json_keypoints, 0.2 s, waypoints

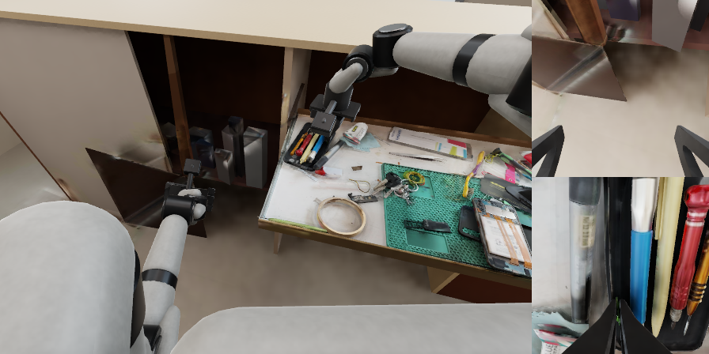R 592 -108 23, -1 0 -100, 47 88 0, 3. L 598 273 -195, 75 13 -65, -1 -98 -21, 89. Base. Camera 63 60 419, 70 -2 -71, -2 -100 1
{"right": {"points": [593.0, -108.8, 143.3, 586.9, -118.6, 23.3, 597.8, -98.2, 23.4]}, "left": {"points": [507.3, 257.7, -117.6, 596.9, 219.4, -206.4, 598.5, 326.1, -183.8]}, "base": [0.0, 0.0, 0.000]}

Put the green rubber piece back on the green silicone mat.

{"right": {"points": [593.6, -107.6, 151.1, 588.7, -115.3, 31.0, 598.1, -97.7, 31.1]}, "left": {"points": [507.2, 257.6, -117.8, 596.9, 219.5, -206.5, 598.5, 326.0, -183.7]}}
